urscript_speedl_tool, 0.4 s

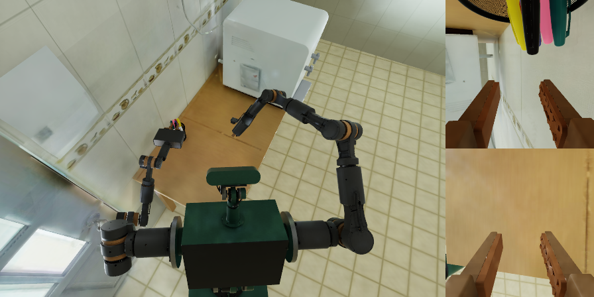R 70 959 635, -42 91 -6, 44 26 86, 25. L -255 1040 737, 13 24 96, -99 0 13, 26. Camera 1204, 1 87 49, 100 -1 0

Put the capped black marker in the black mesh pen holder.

speedl(in_tool([0.000, 0.000, 0.000, 0.00, 0.00, 0.00]), a=5) # right
rq_move(162) # right
speedl(in_tool([-0.171, 0.006, -0.117, -0.01, 0.01, 0.00]), a=5) # left
rq_move(164) # left
